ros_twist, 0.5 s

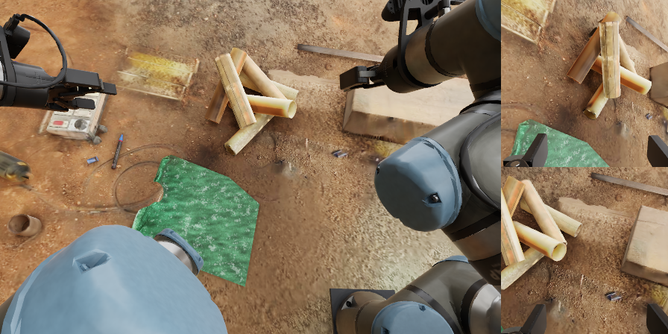R 448 -222 406, 50 7 -86, 12 -99 -1, 87. L 442 328 367, 43 -52 -74, -2 -82 57, 87. Camera 72 -4 825, 42 2 -91, 2 -100 -2

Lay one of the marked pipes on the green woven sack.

right_twist: {linear: {x: 0.137, y: 0.214, z: -0.167}, angular: {x: 0.01, y: -0.07, z: 0.24}}
right_gripper: {position: 0.087}
left_twist: {linear: {x: 0.131, y: -0.011, z: -0.220}, angular: {x: -1.09, y: 0.07, z: -0.09}}
left_gripper: {position: 0.087}
